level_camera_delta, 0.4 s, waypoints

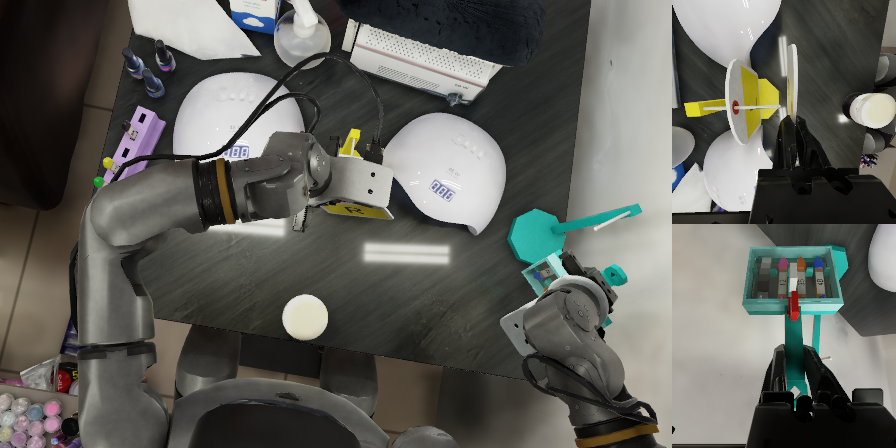R 383 639 18, 67 69 26, -50 17 85, 18. L 75 733 131, 33 94 -6, -16 -1 -99, 3. Camera 859, 11 99 13, 99 -11 0

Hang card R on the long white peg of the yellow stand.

R500500500500500500482 L502498508500500500497
